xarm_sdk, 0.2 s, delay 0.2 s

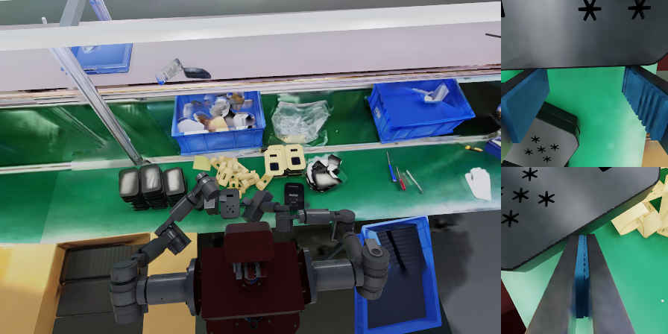R 382 11 80, 37 51 -78, 82 -57 2, 0. L 389 128 85, -1 -9 -100, -100 5 0, 56. Camera -112 2 1376, 47 -3 -88, -8 -100 -1
right.set_servo_cartesian([381.8, 10.7, 79.8, 178.9, -38.7, 56.0])
right.set_gripper_position(0)
left.set_servo_cartesian([388.8, 128.3, 84.6, 179.8, -5.3, -93.0])
left.set_gripper_position(645)

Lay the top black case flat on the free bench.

right.set_servo_cartesian([372.5, -79.7, 70.6, 179.2, -32.8, 61.5])
left.set_servo_cartesian([366.9, 33.2, 75.3, 179.7, -8.1, -86.7])
left.set_gripper_position(648)
